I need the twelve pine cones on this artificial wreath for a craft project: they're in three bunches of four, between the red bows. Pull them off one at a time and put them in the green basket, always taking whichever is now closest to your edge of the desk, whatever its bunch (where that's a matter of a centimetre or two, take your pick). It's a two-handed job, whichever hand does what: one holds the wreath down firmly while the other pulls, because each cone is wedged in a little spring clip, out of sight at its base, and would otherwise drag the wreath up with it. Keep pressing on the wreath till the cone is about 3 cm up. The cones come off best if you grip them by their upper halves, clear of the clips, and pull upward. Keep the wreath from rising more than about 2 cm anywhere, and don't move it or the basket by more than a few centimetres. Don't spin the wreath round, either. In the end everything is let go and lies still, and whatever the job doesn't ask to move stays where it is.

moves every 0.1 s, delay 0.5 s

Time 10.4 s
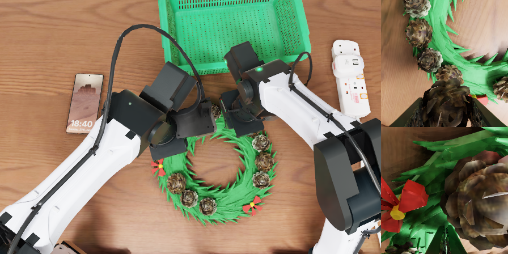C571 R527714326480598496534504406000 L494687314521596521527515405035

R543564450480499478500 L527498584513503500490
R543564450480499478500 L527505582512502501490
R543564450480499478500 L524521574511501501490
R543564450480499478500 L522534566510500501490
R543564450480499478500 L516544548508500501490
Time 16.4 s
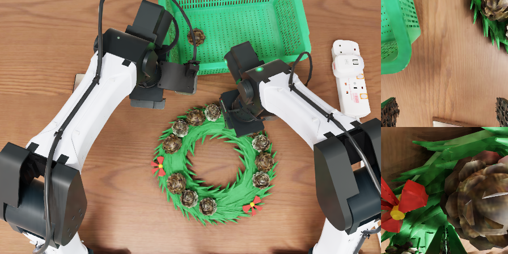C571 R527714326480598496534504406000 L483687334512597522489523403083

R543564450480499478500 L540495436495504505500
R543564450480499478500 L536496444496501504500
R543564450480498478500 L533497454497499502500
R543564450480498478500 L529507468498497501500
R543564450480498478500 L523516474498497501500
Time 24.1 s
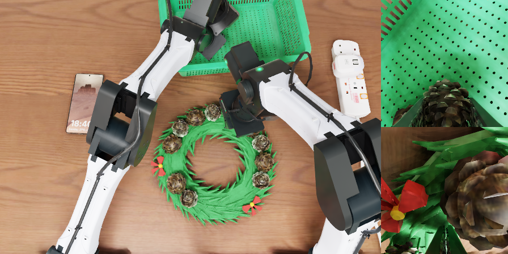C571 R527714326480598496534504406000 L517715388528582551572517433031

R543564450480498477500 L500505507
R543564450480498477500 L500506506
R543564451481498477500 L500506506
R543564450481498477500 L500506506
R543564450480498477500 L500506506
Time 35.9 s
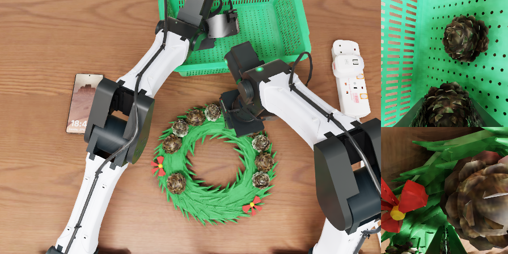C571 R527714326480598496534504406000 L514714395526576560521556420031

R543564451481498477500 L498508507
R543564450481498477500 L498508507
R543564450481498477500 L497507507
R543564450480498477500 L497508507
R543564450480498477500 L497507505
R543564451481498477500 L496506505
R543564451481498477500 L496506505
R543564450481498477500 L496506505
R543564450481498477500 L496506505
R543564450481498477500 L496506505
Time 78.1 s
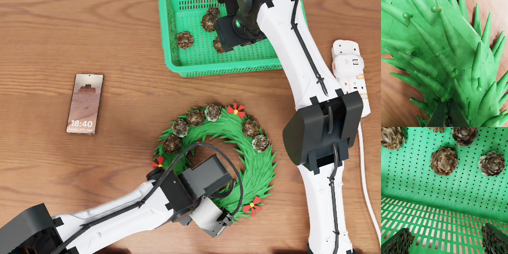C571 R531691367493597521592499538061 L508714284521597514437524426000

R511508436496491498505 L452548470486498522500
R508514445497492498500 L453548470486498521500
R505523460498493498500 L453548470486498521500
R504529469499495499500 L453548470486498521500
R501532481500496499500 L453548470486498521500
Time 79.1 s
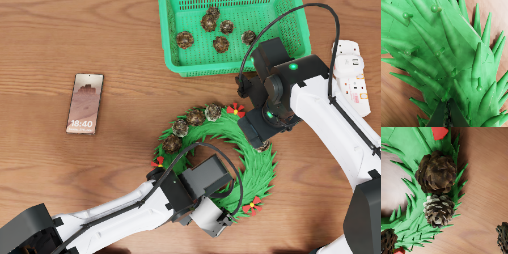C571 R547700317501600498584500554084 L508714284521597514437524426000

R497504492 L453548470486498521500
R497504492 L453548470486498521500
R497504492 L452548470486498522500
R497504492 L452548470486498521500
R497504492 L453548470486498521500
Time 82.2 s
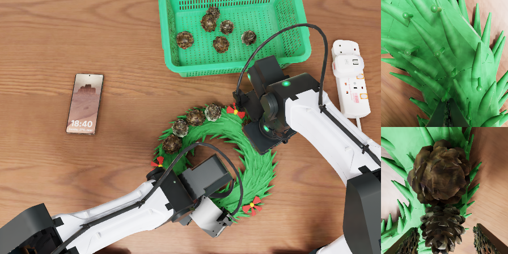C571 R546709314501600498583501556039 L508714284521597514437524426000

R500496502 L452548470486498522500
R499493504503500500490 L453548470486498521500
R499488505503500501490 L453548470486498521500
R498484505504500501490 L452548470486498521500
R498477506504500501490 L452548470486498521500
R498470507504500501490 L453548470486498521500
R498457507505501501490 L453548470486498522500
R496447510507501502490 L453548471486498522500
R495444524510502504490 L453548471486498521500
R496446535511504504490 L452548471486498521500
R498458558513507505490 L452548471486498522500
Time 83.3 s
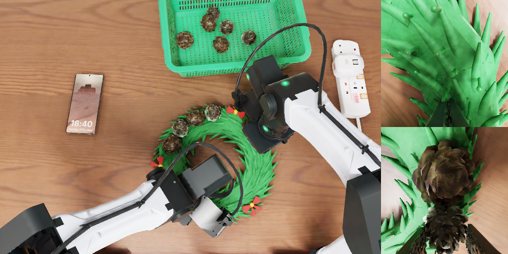C571 R546708314502600497583501556031 L508714284521597514437524426000

R501473576513509505490 L453548470486498522500
R504489586512512506490 L453548471486498521500
R503494589514513507490 L452548471486498521500
R502492591516514508490 L452548471486498522500
R502490591516515508490 L453548470486498522500
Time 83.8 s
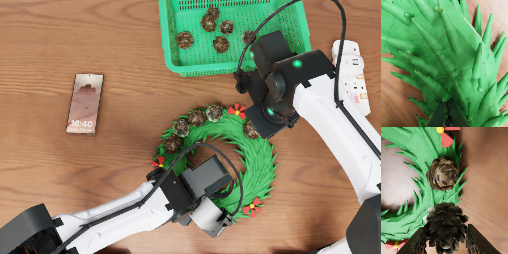C571 R544689320499600504583499556031 L508714284521597514437524426000

R502495592516516509490 L453548470486498521500
R502501591516516509490 L452548471486498521500
R502520581514515509490 L452548471486498522500
R502536573513514509490 L452548471486498522500
R503550552509513508490 L453548471486498521500
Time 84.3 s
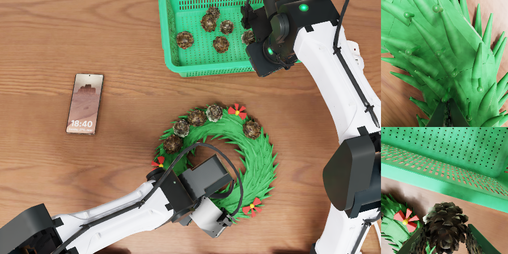C571 R544686356495597523590494544031 L508714284521597514437524426000

R504557537506511506490 L453548471486498521500
R505552521502509504490 L453548471486498521500
R506550512498506503490 L452548470486498522500
R506539506497505502490 L452548470486498522500
R506528504498504502490 L452548471486498522500
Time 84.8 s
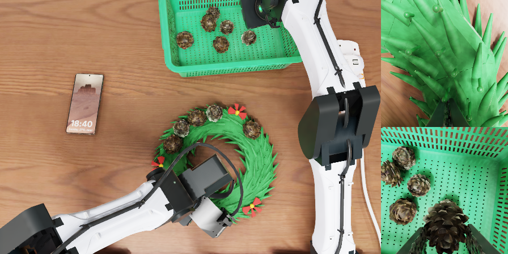C571 R541698394491587548596495527031 L508714284521597514437524426000

R506515503499504502490 L452548471486498521500
R506508502499504501490 L452548471486498521500
R507507501498503501490 L452548470486498522500
R507507501499503501490 L453548470486498522500
R506505502499503501490 L453548471486498521500
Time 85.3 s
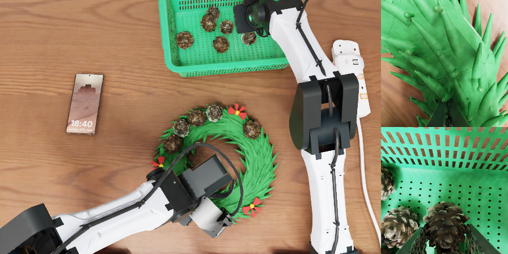C571 R540714399490586550597498523031 L508714284521597514437524426000

R506504502499503501490 L452548471486498521500
R506503502499503501490 L452548471486498522500
R506503502500503501490 L453548470486498522500
R506502503500503501490 L453548470486498521500
R506502503500503501490 L452548471486498521500
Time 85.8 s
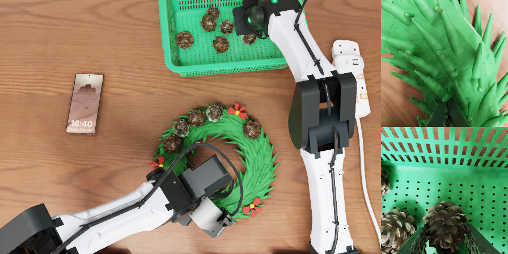C571 R540716400490586550597498523031 L508714284521597514437524426000

R506502502500503501490 L452548471486498522500
R506502502500503501490 L452548470486498522500
R506502502500503501490 L453548471486498521500
R507502502500503501490 L452548471486498521500
R506502502500503501490 L452548471486498522500
R506503501499503501490 L453548470486498522500
R506503501499503501490 L453548470486498521500
R506502502499503501490 L452548471486498521500
R506502502499503501490 L452548471486498522500
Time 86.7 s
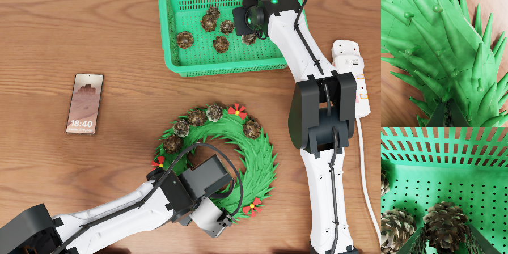C571 R540716400490586550597498523031 L508714284521597514437524426000

R506502502 L452548471486498522500
R506501503 L453548471486498521500
R506501503 L452548471486498521500
R506500503500502501520 L452548470486498522500
R506500503500502501520 L453548470486498522500
R506501503500502501517 L453548471486498521500
R506501503 L452548471486498521500
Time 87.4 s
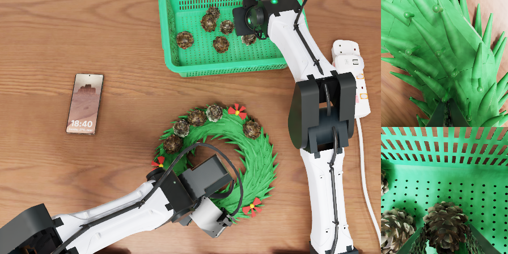C571 R540716399490586550597498522031 L508714284521597514437524426000

R506501502 L452548471486498522500
R506500503 L453548470486498522500
R506495501 L453548471486498521500
R507488499 L452548471486498521500
R508470493 L452548471486498522500
R508452489 L453548470486498522500
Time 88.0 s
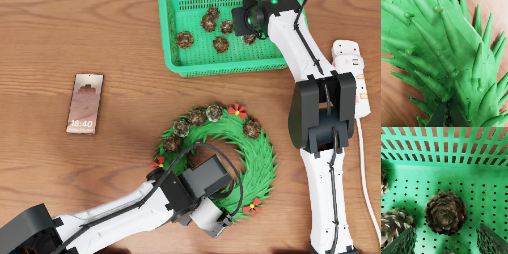C571 R540716399490586550597498522050 L508714284521597514437524426000

R507426479499505502500 L453548471486498521500
R506405472499507503500 L452548471486498521500
R499404461499511503509 L452548471486498522500
R492412452499512503509 L453548470486498522500
R486437437494514503513 L453548470486498521500
R479463425488515503509 L452548471486498521500
R474484421484517503512 L452548471486498522500
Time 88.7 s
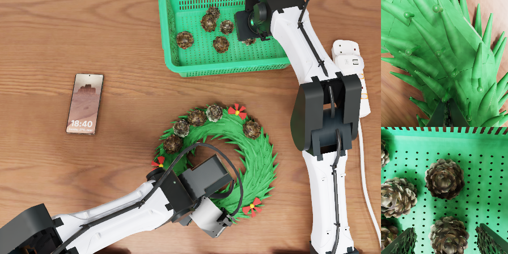C571 R543709388493593536598499521050 L508714284521597514437524426000

R472492423483519503509 L452548470486498522500
R464493427484520502513 L453548471486498521500
R456491430484520503509 L452548471486498521500
R446493436485520503500 L452548471486498522500
R440495440484520504500 L453548470486498522500
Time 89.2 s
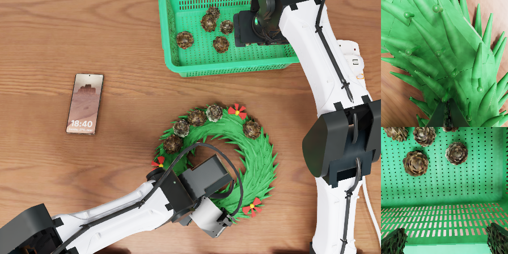C571 R539688365496597525600502508069 L508714284521597514437524426000

R436500447485520505500 L453548470486498521500
R432505454486519505500 L452548471486498521500
R440516460487517504500 L452548471486498522500
R447521464488515503500 L452548471486498522500
R462525475491513503500 L453548471486498521500
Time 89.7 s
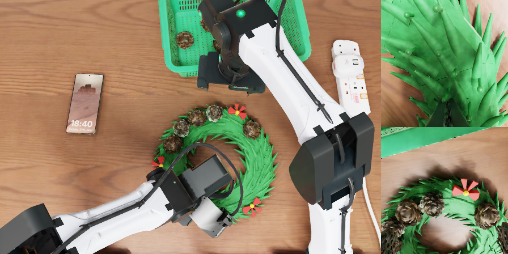C571 R523689335502600499600498490084 L508714284521597514437524426000

R472529483494510503500 L452548471486498521500
R486533488495507501500 L452548471486498522500
R495537490495505499500 L453548470486498522500
R499530492495504499500 L453548470486498521500
R500522492496503499500 L453548471486498521500
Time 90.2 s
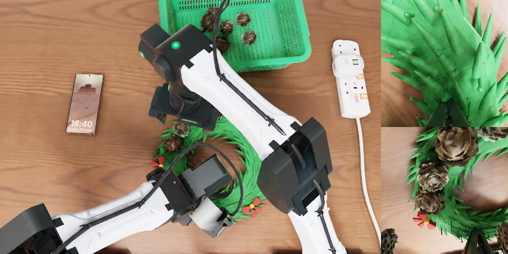C571 R500695317499598483597497476084 L508714284521597514437524426000

R499511493497502500500 L452548471486498522500
R498505494497501500500 L452548471486498522500
R497502495 L452548471486498521500
R497502495 L452548471486498521500
R496502496 L453548470486498522500
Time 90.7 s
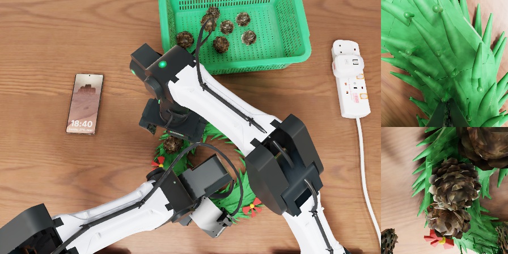C571 R495707315497598481595497470084 L508714284521597514437524426000

R496501496 L453548470486498522500
R496501496 L452548471486498521500
R496501496 L452548471486498521500
R496501496 L452548471486498522500
R496501496 L453548470486498522500
R496501496 L453548470486498521500
R496501496 L452548471486498521500
R496501497 L452548471486498522500
R497500498 L452548470486498522500
R498499499 L453548471486498521500
R499498500 L452548471486498521500
R499498500 L452548471486498522500
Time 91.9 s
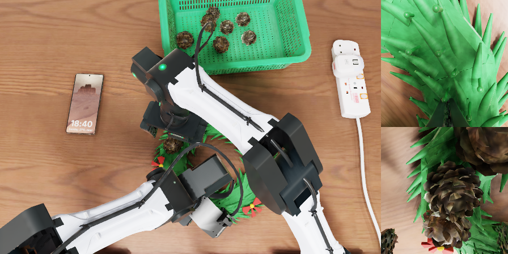C571 R495709315497598480595497469084 L508714284521597514437524426000

R499498500 L453548470486498522500
R499498500 L453548470486498521500
R499498500 L452548471486498521500
R499498501 L452548471486498522500
R499498501 L452548471486498522500
R499498501 L453548471486498521500
R499498501 L452548471486498521500
R499498501 L452548471486498522500
R499498501500500500460 L453548470486498522500
R499499501500500500460 L453548470486498521500
R500500501500500500460 L452548471486498521500
R500501500500500500460 L452548471486498522500
R499501500500500501466 L452548471486498522500
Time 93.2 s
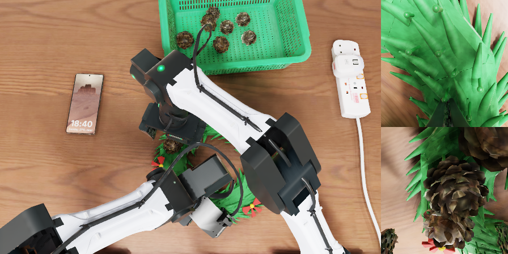C571 R494710314496598478595497469084 L508714284521597514437524426000

R499501500500500501466 L453548471486498521500
R499501500500500501466 L453548471486498521500
R497495500501500502490 L452548471486498522500
R495489501501501504490 L452548470486498522500
R494483501502500505490 L453548471486498522500
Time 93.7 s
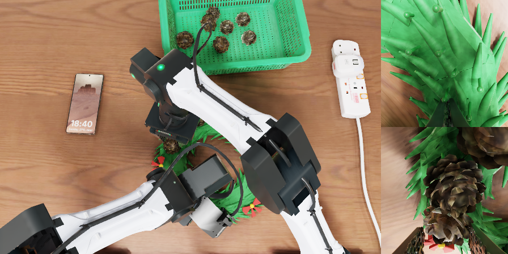C571 R495709314497598478595496469035 L508714284521597514437524426000

R493477502502500506490 L453548471486498521500
R492471502502500506490 L452548471486498521500
R492465502502500506490 L452548471486498522500
R492457502503500506490 L453548470486498522500
R496454502503500504490 L453548471486498521500
R502451516507498504490 L452548471486498521500
R507452529511497504490 L452548471486498522500
R518467552516494504490 L453548470486498522500
R531484572519492501490 L453548470486498521500
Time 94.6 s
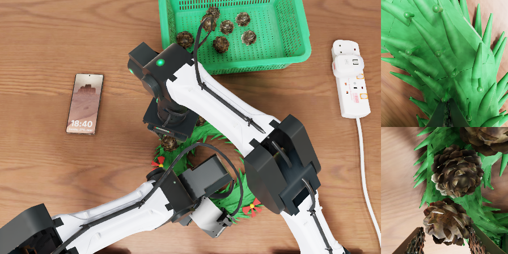C571 R494702314495597477595497469035 L508714284521597514437524426000

R543498585522490498490 L452548471486498521500
R546503587524487496490 L452548471486498522500
R544500586527485496490 L452548471486498522500
R543498585529484496490 L453548471486498521500
R542505581527484495490 L453548471486498521500
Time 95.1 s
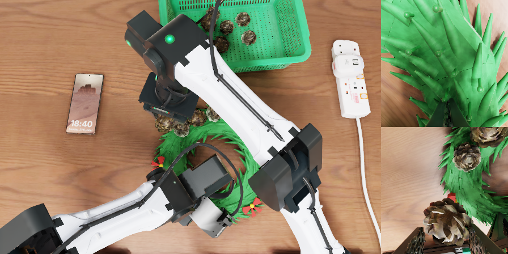C571 R493684322487598488595509471035 L508714284521597514437524426000

R543516574524485493490 L452548471486498522500
R535537561520487492490 L453548470486498522500
R527556549517488492490 L453548471486498522500
R519564530511490492490 L453548471486498521500
R514562519508492493490 L453548471486498521500
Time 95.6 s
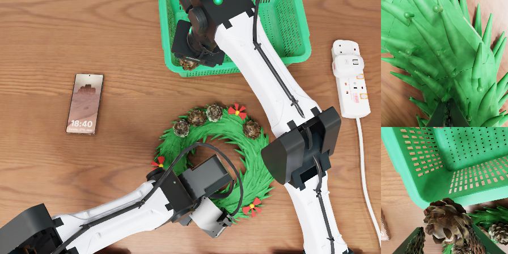C571 R505684357482596521597521487035 L508714284521597514437524426000

R511554513504496493490 L452548471486498522500
R512552509499498493490 L452548471486498522500
R513540507499500494490 L452548471486498521500
R512527507500500496490 L452548471486498521500
R512512506501501496490 L453548470486498522500
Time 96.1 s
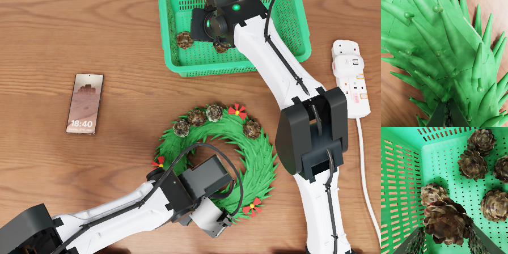C571 R511702383476585547597522508035 L508714284521597514437524426000

R513508504501501496490 L453548470486498522500
R513507504501501496490 L452548471486498521500
R513507504501501496490 L453548471486498521500
R513507504501501496490 L452548471486498522500
R513507504501501496490 L453548470486498522500
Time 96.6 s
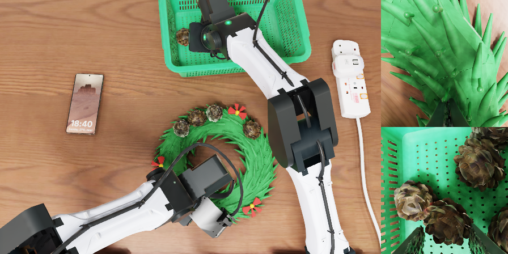C571 R511715384478586545597520510035 L508714284521597514437524426000

R513507504501501496490 L453548471486498521500
R512508503500501497490 L452548471486498521500
R511507502 L452548471486498522500
R508507500 L453548470486498522500
R506507499 L453548471486498521500
R506507499 L452548471486498521500
R506507499 L452548471486498522500
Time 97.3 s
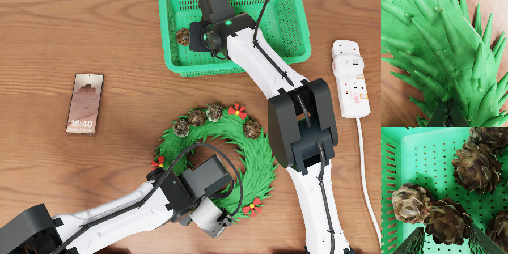C571 R512715385479586547598518511035 L508714284521597514437524426000

R506507499 L453548470486498522500
R506507499 L453548471486498521500
R505507499 L452548471486498521500
R505507498 L452548471486498522500
R504507498 L453548470486498522500
R504507498 L453548471486498521500
R505507498499501499516 L466533479490498515500
R504507498499501499516 L479518487494498509500
R505500495499501499514 L493504495498498503500
R501486496 L505493503501498498500
R499460492 L505489504
R499437488502499501500 L506485506
R502412479500497500500 L510486512501498498500
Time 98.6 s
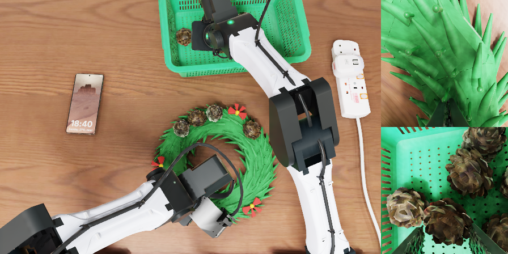C571 R513716386480586547598517510043 L508714284521597514437524426000

R503388478501496501500 L514490518502498497500
R505387471502495501509 L513498516501498497500
R509398462502494501509 L509506513
R515427444497493500512 L506511510
R520452433493493498509 L505513508
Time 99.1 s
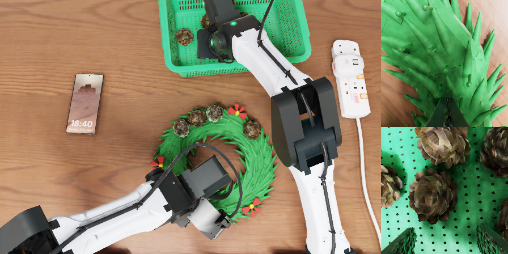C571 R518718378486592537599512507050 L507713283519597513436522426000

R523469426489493497513 L502511506
R522476426489493497509 L498510504
R518479437492493498512 L488518497496498507500
R515482445495494499509 L478527491493498511500
R510494457497495500500 L470535486491498515500
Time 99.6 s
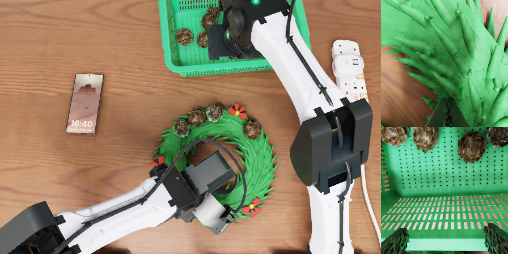C571 R528691356493598520599505511067 L511713286523596514437526426000

R508506464497496500500 L462542481488499518500
R504521475498497500500 L453550476486499522500
R500531485499497501500 L446556471484499525500
R497530491501497502500 L448554472484499524500
R495526496502498502500 L448553472484498524500
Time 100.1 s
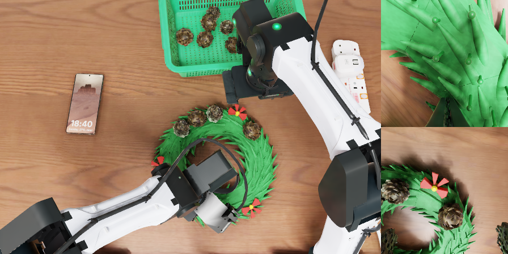C571 R538690332501600502599499517084 L511714287522596514437525426000

R494517498502498502500 L448553472485498524500
R494511498 L448553473485498524500
R493503499 L448553473485498524500
R493497500502499502500 L448553472485498524500
R493494501502499502500 L448553472485499524500
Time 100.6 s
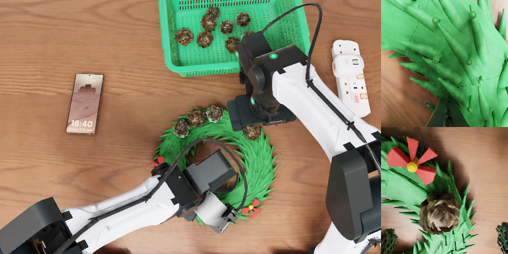C571 R542707323503600497598498520084 L511715287523596514437525426000

R493494501502499502500 L448553472485499524500
R492494501502499502500 L448553473485498524500
R493494501502499502500 L448553472485498524500
R492494501502499502500 L448553472485498524500
R492494501502499502500 L448553472485499524500
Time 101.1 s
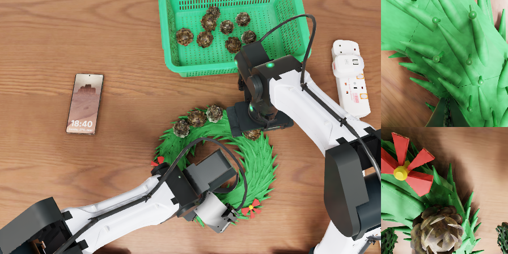C571 R542711322503600496598498520084 L511715287523596514437525426000

R492494501502499502500 L448553473485498524500
R492494501502499502500 L448553472485498524500
R493494501502499502500 L448553472485498524500
R494494502502499502500 L448553473485498524500
R494494502502499502500 L448553473485498524500
R494494502502499502500 L448553472485498524500
R494494502502499502500 L448553472485498524500
R494494502502499502500 L448553473485498525500
R494494502502500502500 L448553473485498524500
R495494502502500502500 L448553473485498524500
R496494502502500502500 L448553472485499524500
R496494502 L448553472485498524500
R496494502 L448553473485498524500
R496494501 L448553473485498524500
R497494501 L448553472485499524500
R497494501 L448553472485499524500
R497494501 L448553472485498524500
R497492500502500502486 L448553473485498524500
R497490499502500502486 L448553472485499524500
R497491499502500501460 L448553472485499524500
R497493499501500501460 L448553473485498524500
R498494498501500501460 L448553473485498524500
R500495499501500500463 L448553472485499524500
R500495499501500500464 L448553472485498524500
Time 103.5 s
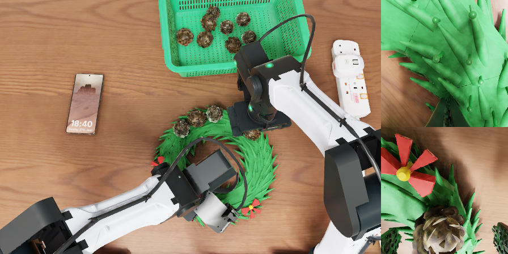C571 R542711323503600497598498520074 L511715287523596514437525426000

R500495499501501500464 L448553472485498524500
R499491501502501501490 L448553472485498524500
R498488503503500501490 L448553472485498524500
R498482504504500502490 L448553473485498524500
R498478505504500502490 L448553472485498524500
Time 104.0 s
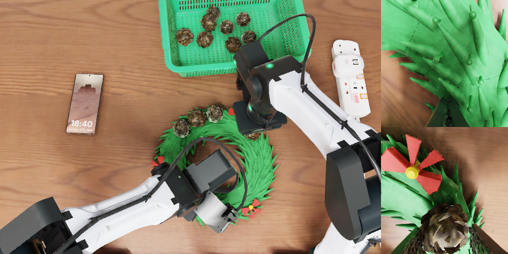C571 R541710323502600497598499521038 L511715287523596514437525426000

R497471506505500502490 L448553472485499524500
R497464506505500502490 L448553472485499524500
R497453506505501502490 L448553472485498525500
R496448509506501503490 L448553472485498525500
R492447517507505505490 L448553473485498524500
R488447525508508507490 L448553473485498524500
R478458547511514511490 L448553472485498525500
R470473563512519513490 L448553472485498524500
R466494572510524516490 L448553473485498524500
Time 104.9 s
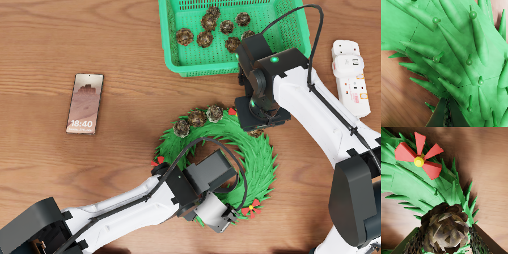C571 R541701322502600498598499521038 L511715287523596513437525426000

R465505576509527518490 L448553473485498524500
R465504577510530521490 L448553472485498524500
R465501578511531522490 L448553472485498524500
R467505577510532522490 L448553472485498524500
R467512576509531522490 L448553473485498525500
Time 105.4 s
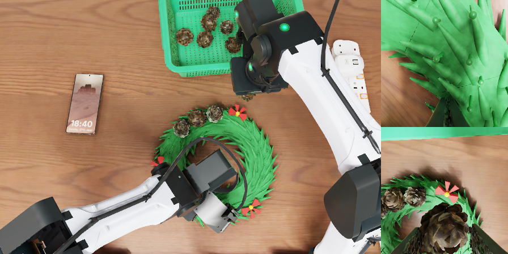C571 R532683339492599515599507511038 L511715287523596513437525426000

R471534568508529520490 L448553472485498525500
R475552560507527519490 L448553473485498524500
R482565542503522514490 L448553473485498524500
R488572528499518510490 L448553472485498524500
R495568517496513505490 L448553472485498524500
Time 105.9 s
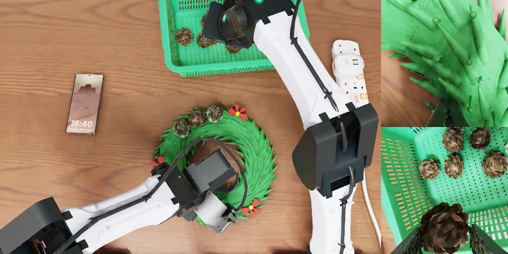C571 R516684373476588541593533482038 L511715287523596513437525426000

R498562512495509501490 L448553472485498524500
R500546508496506500490 L448553473485498524500
R499527509499504500490 L448553473485498524500
R499510508 L448553472485498524500
R500508506 L448553472485498524500
